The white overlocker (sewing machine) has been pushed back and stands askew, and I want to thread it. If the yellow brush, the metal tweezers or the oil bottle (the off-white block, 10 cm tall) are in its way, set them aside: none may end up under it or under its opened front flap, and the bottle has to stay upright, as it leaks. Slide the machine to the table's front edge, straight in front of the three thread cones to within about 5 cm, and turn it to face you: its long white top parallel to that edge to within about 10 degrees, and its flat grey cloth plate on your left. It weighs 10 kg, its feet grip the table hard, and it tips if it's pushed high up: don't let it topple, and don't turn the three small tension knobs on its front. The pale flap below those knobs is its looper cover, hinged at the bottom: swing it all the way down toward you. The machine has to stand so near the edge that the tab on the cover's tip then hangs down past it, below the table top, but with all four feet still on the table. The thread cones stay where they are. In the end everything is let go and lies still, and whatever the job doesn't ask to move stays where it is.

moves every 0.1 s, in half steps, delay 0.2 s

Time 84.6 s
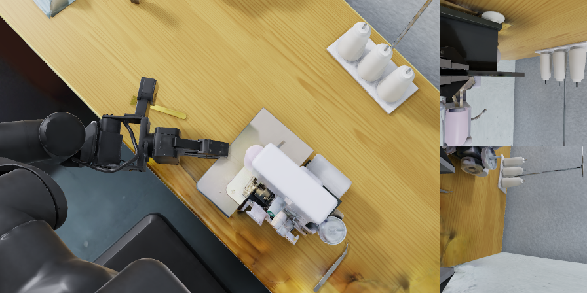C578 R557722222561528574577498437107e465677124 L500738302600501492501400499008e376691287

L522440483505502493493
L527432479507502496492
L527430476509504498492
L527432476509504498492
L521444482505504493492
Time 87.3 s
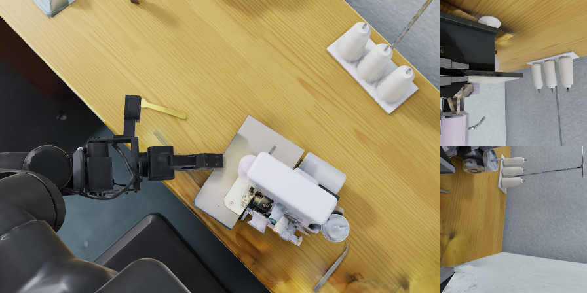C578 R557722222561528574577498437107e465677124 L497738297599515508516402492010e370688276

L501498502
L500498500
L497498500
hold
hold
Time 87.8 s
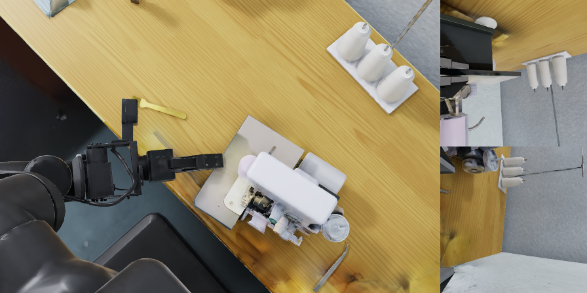C578 R557722222561528574577498437107e465677124 L497738297598516512517402490011e369688273

L498498501502500499516
L498498501502500499516
L497500500500498500512
L497504497
L499504496
hold
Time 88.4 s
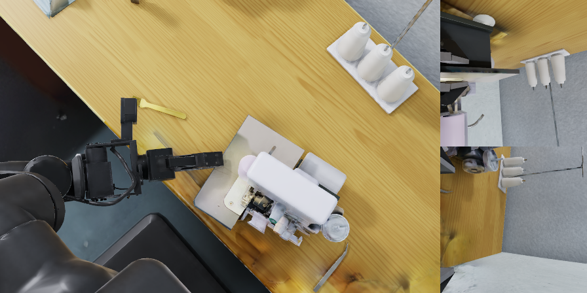C578 R557722222561528574577498437107e465677124 L497737297598515513516402489024e369688273

hold
L500504497493504492500
L500506494488508484500
L502508499494506490500
L502508499492506488500
L502504493487508482500
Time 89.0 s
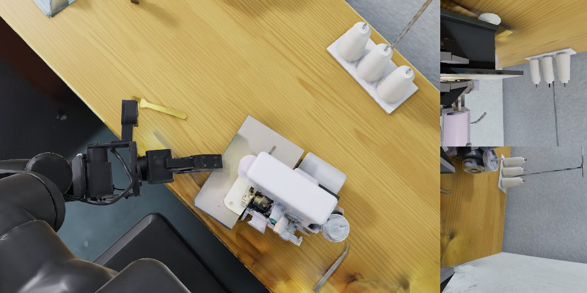C578 R557722222561528574577498437107e465677124 L497737296599509509510401494024e370689274

L502508499492504491500
L501504502
hold
hold
hold
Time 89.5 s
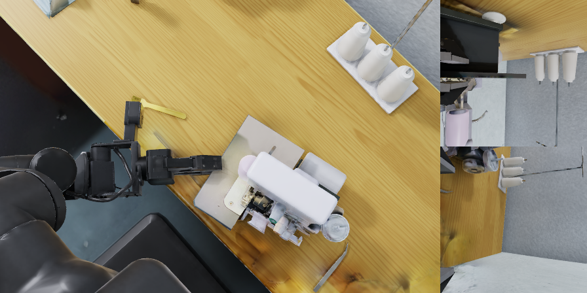C578 R557722222561528574577498437107e465677124 L497738295600501505501400500024e372691276

L503498500500502497500
L507494502
L507496502500500497475
L503498500499500498475
L500500500500500500487
L500500500500500500493
L500500500500500500493
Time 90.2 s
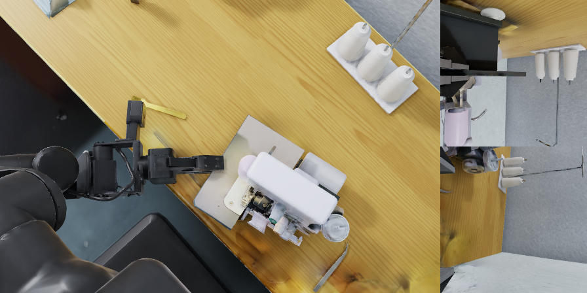C578 R557722222561528574577498437107e465677124 L498738295600500505500400500008e373692276

L500500500500500500493
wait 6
L504488499500502497493
L509476498500502494493
L510466496502502493493
L515456495503502492493
L521448490506502495493
L525438486508502501492
L530430482508502501492
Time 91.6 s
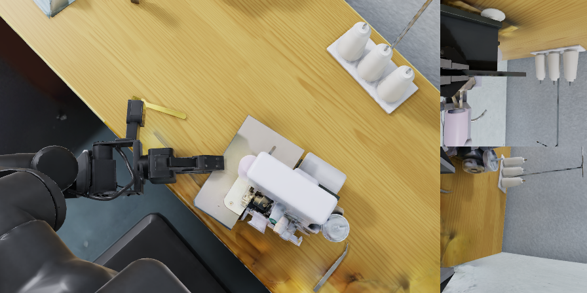C578 R557722222561528574577498437107e465677124 L498738295600502505502400499009e372691276

L500500500500500500492
L500500500500500500492
L497500500
L493508504
L493508504
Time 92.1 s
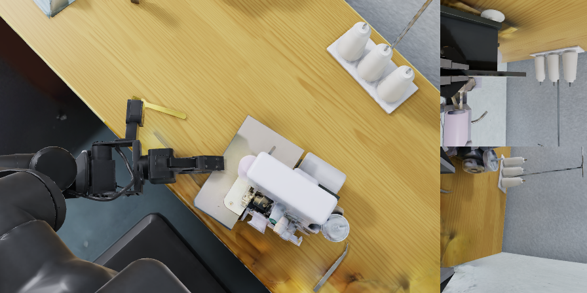C578 R557722222561528574577498437107e465677124 L498738295600504505504400498009e372691276

L493508504
L493508504
L495506504
L495508504
L495506504497498497514
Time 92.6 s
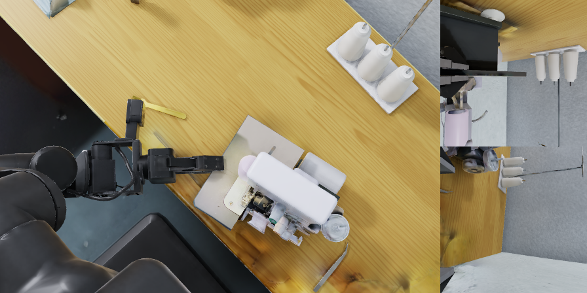C578 R557722222561528574577498437107e465677124 L498738295600503504503400498009e372691276

L495506504496498495514
L497506503497500497511
hold
hold
hold
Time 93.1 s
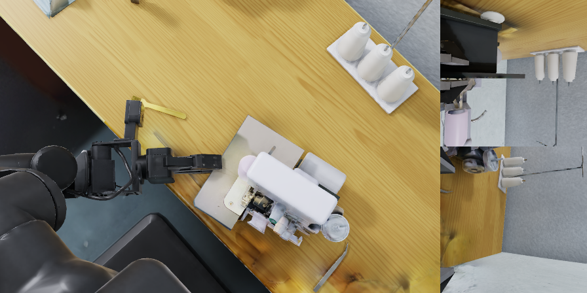C578 R557722222561528574577498437107e465677124 L497739296600500505500400500021e372692275

Le502510472
Le507520444
L497500505e510524433
L497502503e515524429
Le521528423
L497502503e530532418
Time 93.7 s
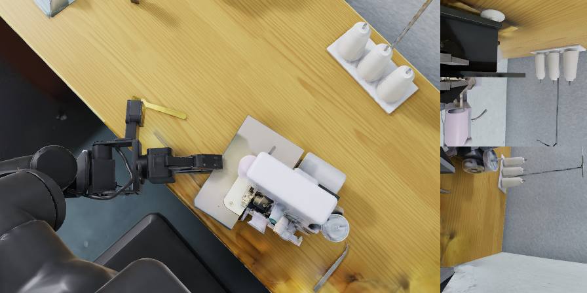C578 R557722222561528574577498437107e465677124 L497738296600500504500400500021e373695268

L497502503e536532416
L497504503e544534417
L497506500
L496504501
L498506494
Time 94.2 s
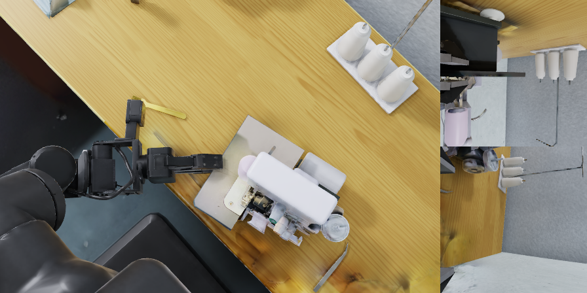C578 R557722222561528574577498437107e465677124 L497738296600499505499400500021e379701254

L498504494
hold
hold
hold
hold
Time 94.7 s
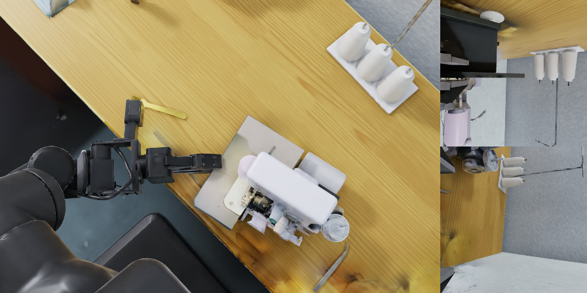C578 R557722222561528574577498437107e465677124 L497738296600500505500400500021e381702250

hold
hold
hold
L503498497
L506494495
L506494495500500500479
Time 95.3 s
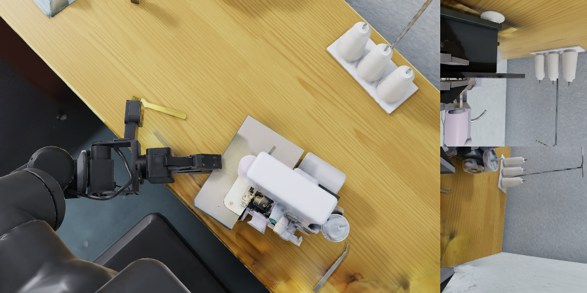C578 R557722222561528574577498437107e465677124 L497738296600500505500400500021e381702250

L503496497500500500479e494496505
L502498499500500500489e494496508
L502500499500500500493
L502500499500500500493
L502500499500500500493
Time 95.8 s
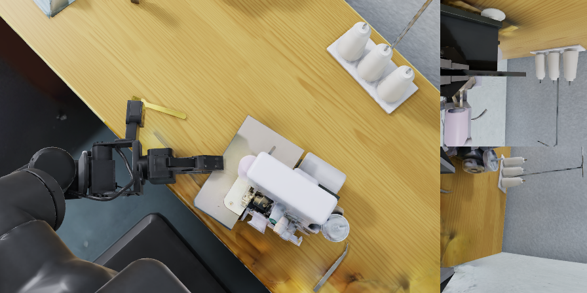C578 R557722222561528574577498437107e465677124 L498738295600500505500400500008e381702250

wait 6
L503496497
L505490496500500497493
L505486496
L507482496500502494493e491494514
L509478495499502493493e490494516
L510472494501502492493
L510474494501500492493
L510474494501502492493
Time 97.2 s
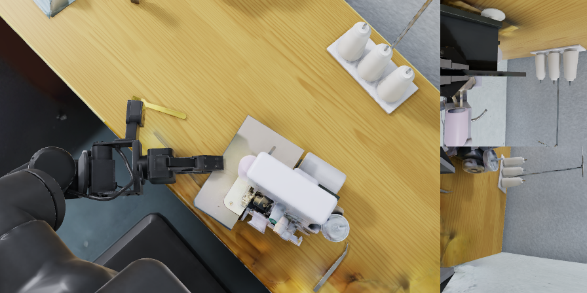C578 R557722222561528574577498437107e465677124 L498738295600501505501400500008e380701252

L510474494499502493493
L510474494499502493493
L510474494501502492493
L510474494501502492493
L510474494501502492493
L510474494501502492493
L510468494501502492493
L513462494501502489493
L516458491501502492493
L518452490503502495493
L519448489503502495493
L522444486505504493492e492494507
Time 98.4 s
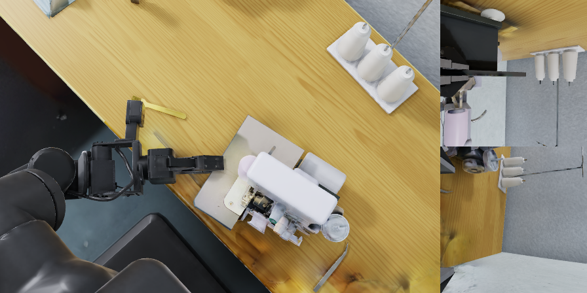C578 R557722222561528574577498437107e465677124 L498738295600502505502400499008e379701252

L522444486504504489492e494496508
L521448487501504486492
L519448489500502484492
L519446486498504483491
L518448487500504484491
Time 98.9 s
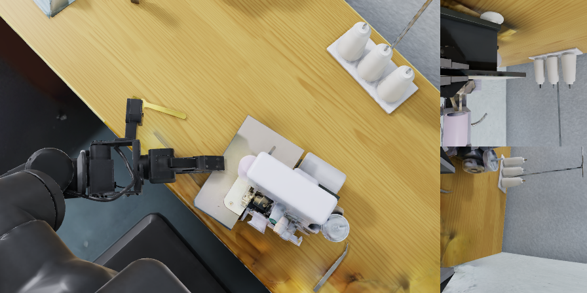C578 R557722222561528574577498437107e465677124 L498738295600508505508400496010e378699252

L518448487500504484491
L518448487500504484491
L518448487500504484491
L524442485502504487491
L527436482503504492491
L530432479505504493491
L530434479505504493491
L524442482502504490492
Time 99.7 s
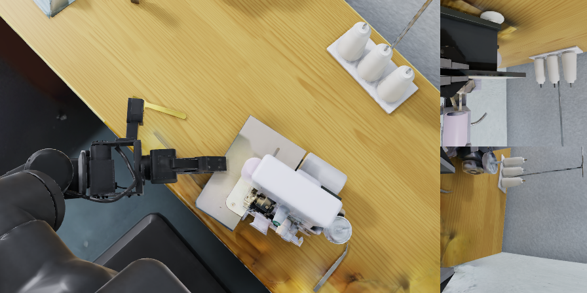C578 R557722222561528574577498437107e465677124 L499735295599511506511401494010e378699251

L519450486502504487492
L500500500500500500490
L500500500500500500489
L494510505501500502489
L494510505
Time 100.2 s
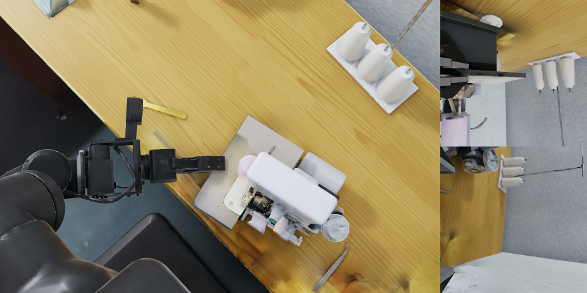C578 R557722222561528574577498437107e465677124 L498738295599516507516402493012e377698251

L495508504
L495508504
L495508504
L497502503500500500490
L501496502
L508490501499500498490
L513486499500500497490
L513478499500502494490
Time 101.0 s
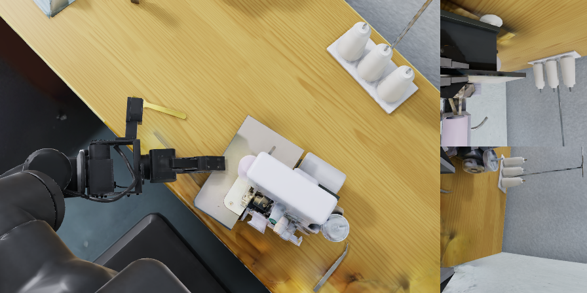C578 R557722222561528574577498437107e465677124 L498738295599515506515401493011e377698251

L509472498502502493490
L506466495503502492490
L509462492502502490490
L516456491499502487490
L516446488499502487490e494494505
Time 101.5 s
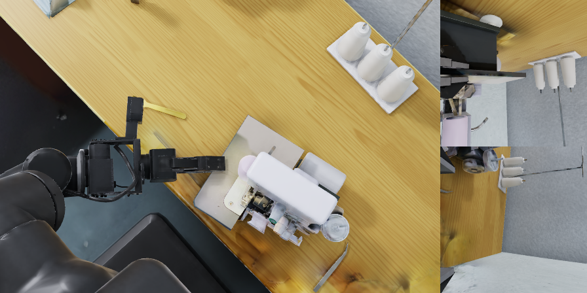C578 R557722222561528574577498437107e465677124 L498738295599515506516402493011e377698251

L517446486499502487490e492494507
L522440483500504484490
L530436482500504482490
L535432483499504480490
L535428483499504477490e508508503
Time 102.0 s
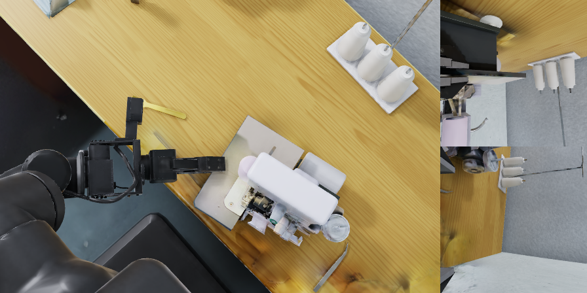C578 R557722222561528574577498437107e465677124 L498737295598517507517402492012e376697252

L544416483500504476490e510512505
L545416490500506476490e511514512
L544414496502508475490e510516521
L551412504502508475490e515520532
L543424510502508477490
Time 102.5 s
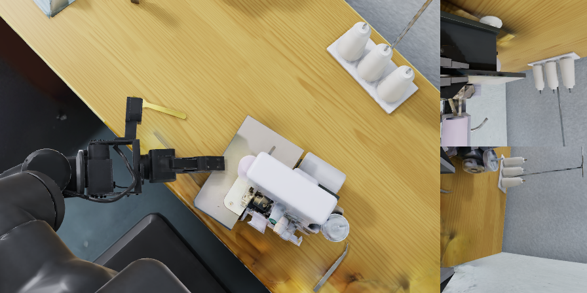C578 R557722222561528574577498437107e465677124 L498738295598517506517402492012e376697252

L553414515500514476490e518524554
L557414522502516475490e521528569
L566412533502522475490e527534595
L572412543503528476490e531538618
L500500500500500500490
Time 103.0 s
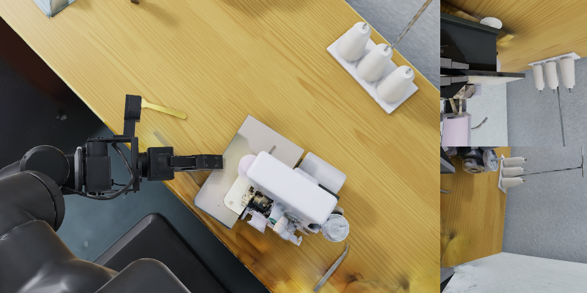C578 R557722222561528574577498437107e465677124 L497738296599516504517402493011e376697253

L500500500500500500491
L490496501504496502491
L487496501
L490496501
L489496499
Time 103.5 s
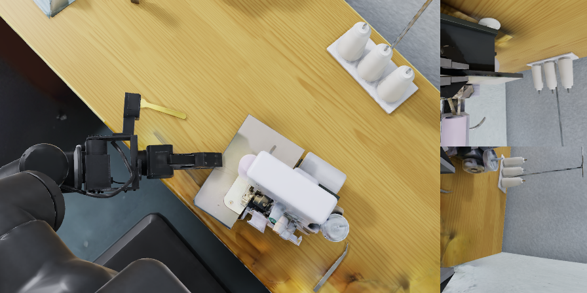C578 R557722222561528574577498437107e465677124 L497738297598517506517402492010e376697253

L490496501
L489496499
L492496499
L489496491
L501496492
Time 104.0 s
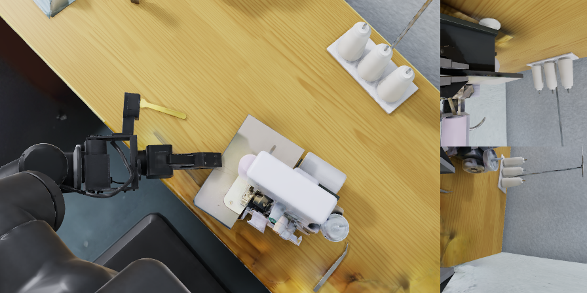C578 R557722222561528574577498437107e465677124 L496738297598517506517402492010e376697253

L502496493
L503496495
L503496495
L503496495
L503496495499502498523
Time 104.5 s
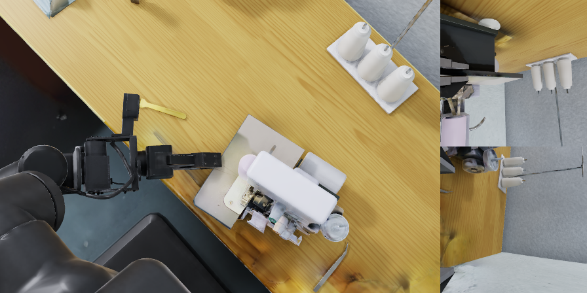C578 R557722222561528574577498437107e465677124 L496738297598517507518402492010e376697252

L503496495499502498523
L503496495500500500518
L502498496500500500505
hold
hold
hold
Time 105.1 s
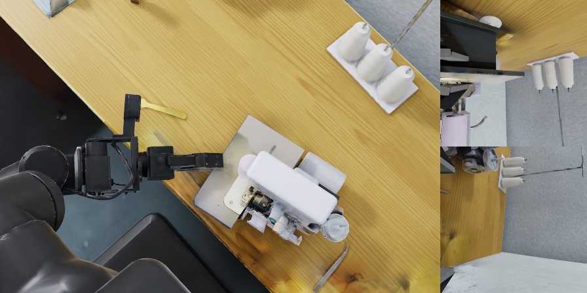C578 R557722222561528574577498437107e465677124 L497737296598517506517402493031e376697253

L500500497496512495500
L502500496495522491500
L503500503496528490500
L503500503494530490500
L505500503494530490500
L506500500494530490500
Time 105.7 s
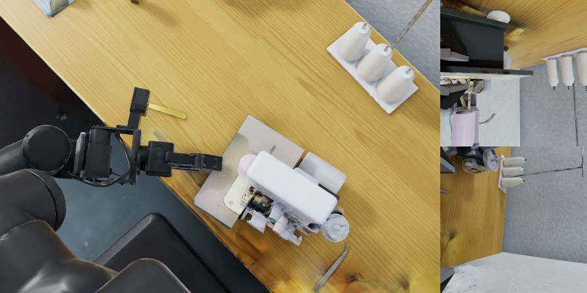C578 R557722222561528574577498437107e465677124 L497737294599511492511401495031e376698262

L506500500494530490500
L504500502494530490500
L505500503498518494500
L505500506
hold
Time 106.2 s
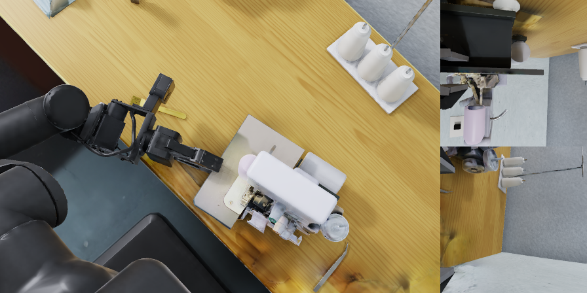C578 R557722222561528574577498437107e465677124 L497737294593499463500400501031e382700283

hold
hold
L504502502503500500490
L507506502503498500490
L506504500501498502472
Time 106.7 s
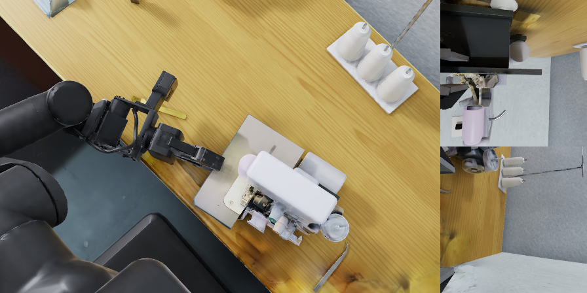C578 R557722222561528574577498437107e465677124 L497737294592499462499400500030e383700284

L503502500500500500476
L501498502500500500488
L501500502500500500493
L503494500502500499493
L506488500500500497493
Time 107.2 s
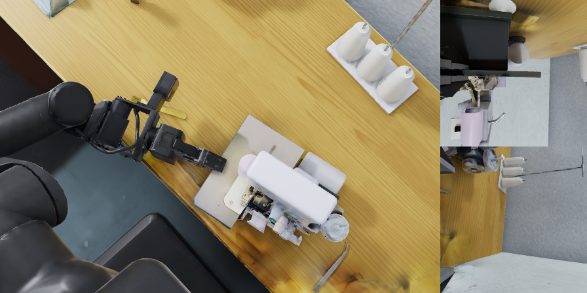C578 R557722222561528574577498437107e465677124 L498738294593500462500400500008e383701284

L506484500500500494493
L508478501500500494493
L508472501499500493493
L511468501499500490493
L513462499499500490493
L514458498499500490493
L517454496501500492493
L519448494502500493492
L500500500500500500492
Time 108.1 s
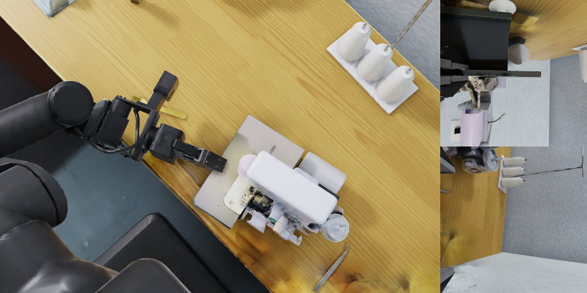C578 R557722222561528574577498437107e465677124 L498738294593502462501400499009e383700284

L500500500500500500492
L514494498
L507504502
L497502505
L508502503
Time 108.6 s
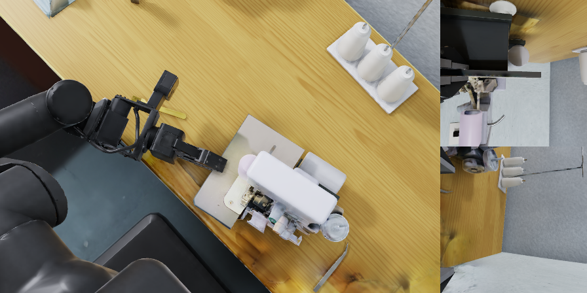C578 R557722222561528574577498437107e465677124 L498738294593504462504400498009e383700284

L510502502
L507500502
L497498503
L488496505
L485504507
